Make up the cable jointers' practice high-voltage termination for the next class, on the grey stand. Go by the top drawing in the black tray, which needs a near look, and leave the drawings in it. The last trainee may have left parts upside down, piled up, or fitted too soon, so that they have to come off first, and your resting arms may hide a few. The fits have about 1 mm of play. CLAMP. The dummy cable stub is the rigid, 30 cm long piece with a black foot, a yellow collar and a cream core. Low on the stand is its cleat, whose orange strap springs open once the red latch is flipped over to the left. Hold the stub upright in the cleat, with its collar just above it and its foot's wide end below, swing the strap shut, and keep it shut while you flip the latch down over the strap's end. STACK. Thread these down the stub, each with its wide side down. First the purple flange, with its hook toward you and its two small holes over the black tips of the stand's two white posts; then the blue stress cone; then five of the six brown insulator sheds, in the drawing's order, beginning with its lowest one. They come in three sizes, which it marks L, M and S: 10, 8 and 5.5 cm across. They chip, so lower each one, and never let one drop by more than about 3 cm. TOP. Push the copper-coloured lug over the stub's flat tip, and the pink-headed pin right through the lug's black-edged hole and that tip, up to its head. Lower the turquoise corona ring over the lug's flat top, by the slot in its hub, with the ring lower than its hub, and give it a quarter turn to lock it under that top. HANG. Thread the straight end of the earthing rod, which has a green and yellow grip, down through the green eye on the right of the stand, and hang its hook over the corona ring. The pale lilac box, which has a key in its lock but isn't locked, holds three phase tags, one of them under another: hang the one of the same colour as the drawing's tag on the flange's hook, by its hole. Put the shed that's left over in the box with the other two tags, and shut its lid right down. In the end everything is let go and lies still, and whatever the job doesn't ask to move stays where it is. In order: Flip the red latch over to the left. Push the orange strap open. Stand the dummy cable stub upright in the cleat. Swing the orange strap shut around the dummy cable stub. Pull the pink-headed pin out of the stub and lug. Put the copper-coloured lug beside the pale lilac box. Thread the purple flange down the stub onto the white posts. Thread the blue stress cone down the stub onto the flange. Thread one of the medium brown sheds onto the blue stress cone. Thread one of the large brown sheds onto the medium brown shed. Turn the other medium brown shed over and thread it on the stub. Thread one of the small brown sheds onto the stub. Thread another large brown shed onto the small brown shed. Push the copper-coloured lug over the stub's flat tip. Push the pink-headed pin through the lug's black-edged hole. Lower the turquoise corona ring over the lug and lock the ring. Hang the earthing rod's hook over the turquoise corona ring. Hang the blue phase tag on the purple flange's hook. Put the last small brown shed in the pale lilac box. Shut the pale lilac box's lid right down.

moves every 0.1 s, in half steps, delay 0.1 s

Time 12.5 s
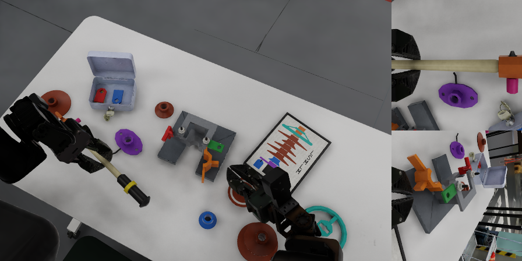C563 R524727343449547572581499558005e529676217 L447723344537593504569470566016e347671305

L547464494546538499490
L545468495545538497490
L545472495544538497490
L544472497544538499490
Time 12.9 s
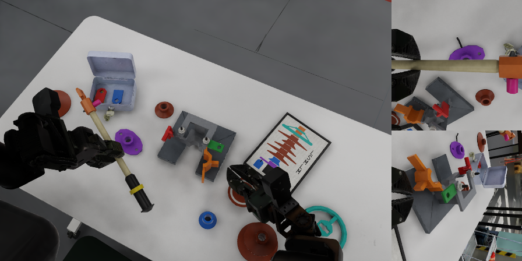C563 R524727343449547572581499558005e529676217 L457715345542587525582452531016e346667310

L546470499544538497490
L544470499545536497490
L544470499546536499490
L545472495544538499490
